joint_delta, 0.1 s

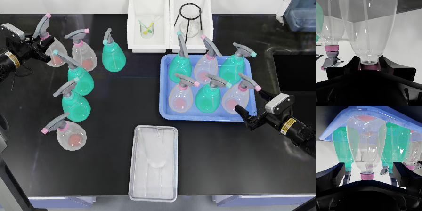R joints -29 108 -37 -77 -63 28, 382 -300 116, 76 55 -34, -58 81 1, 86. L joints 25 137 -103 86 -55 -63, 604 380 160, 83 -51 -23, 53 85 3, 31. Camera 5 5 860, 44 -1 -90, 0 -100 1

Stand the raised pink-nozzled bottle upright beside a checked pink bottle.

R565537460565531481500 L502523506480496527469
